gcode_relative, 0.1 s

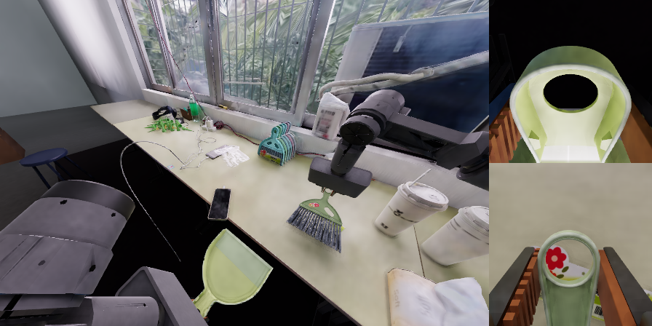R 689 -298 94, 31 -29 -90, -61 -79 5, 23. L 404 95 55, 16 -14 -98, 63 77 -1, 37. Base. Camera 358 2 458, 81 -1 -59, -1 -100 1

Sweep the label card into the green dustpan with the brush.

T1 G91 G1 X12.3 Y-27.0 Z4.7 A-1.0 B-1.6 C-3.5 S0.0
T2 G91 G1 X-5.3 Y-15.0 Z-5.2 A0.0 B0.0 C0.0 S0.0
